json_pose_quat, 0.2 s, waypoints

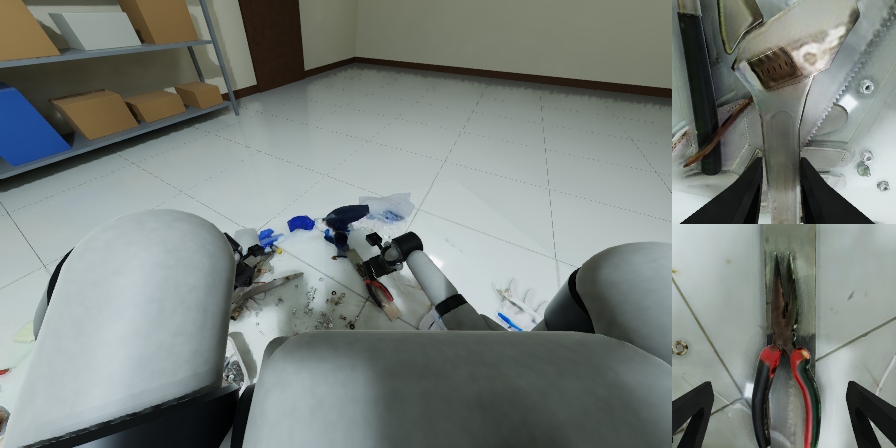R 478 -79 99, 27 23 -94, 46 -88 -9, 82. L 443 382 71, 5 -5 -100, -53 -85 2, 23. Base. Camera 64 60 759, 70 0 -71, 1 -100 0
{"right": {"position": [0.478, -0.079, 0.099], "rotation": [0.083, -0.958, -0.225, -0.159], "gripper": 0.082}, "left": {"position": [0.443, 0.382, 0.071], "rotation": [0.018, 0.960, -0.276, 0.031], "gripper": 0.023}, "base": [0.000, 0.000, 0.000]}

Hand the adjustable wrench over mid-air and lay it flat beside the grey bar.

{"right": {"position": [0.470, -0.075, 0.097], "rotation": [0.116, -0.956, -0.221, -0.155], "gripper": 0.078}, "left": {"position": [0.442, 0.381, 0.085], "rotation": [0.025, 0.961, -0.273, 0.033], "gripper": 0.000}}
